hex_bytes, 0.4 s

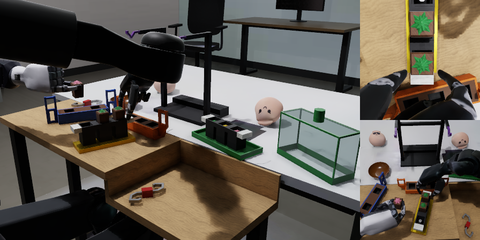R -156 342 979, -20 97 -14, -51 2 86, 45, tips -3 90 170, -5 152 186, -15 93 120, -33 96 122, -55 97 119. L -288 264 998, 85 17 50, 51 -2 -86, 26, tips -1 110 159, 0 159 167, 8 104 106, 27 105 107, 46 109 110. Camera 418, 0 34 94, 100 1 0

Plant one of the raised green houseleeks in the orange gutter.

8008008008008008006D38008008008008008008008008008008008008008008008075509117F67AF8EBD41800800800800800800800800800800800800800800800
